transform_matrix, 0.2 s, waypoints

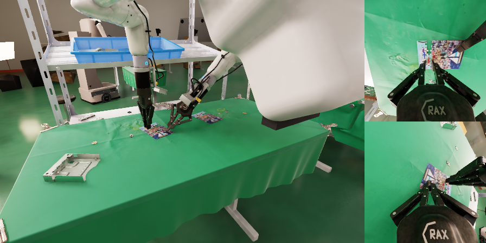R 340 91 15, 2 71 -71, 73 47 50, 0. L 417 159 18, 1 -3 -100, -97 -22 0, 20. Camera -345 385 381, 81 -43 -40, -47 -88 0
right matrix: -0.688 0.725 0.024 0.340 0.524 0.474 0.707 0.091 0.502 0.499 -0.707 0.015; gripper: 0.000
left matrix: 0.222 -0.975 0.011 0.417 -0.974 -0.222 -0.030 0.159 0.031 -0.004 -0.999 0.018; gripper: 0.020

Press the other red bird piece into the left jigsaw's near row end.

right matrix: -0.690 0.724 0.023 0.340 0.524 0.477 0.706 0.091 0.500 0.499 -0.708 0.015
left matrix: 0.225 -0.974 0.012 0.416 -0.974 -0.226 -0.026 0.159 0.028 -0.006 -1.000 0.018; gripper: 0.018
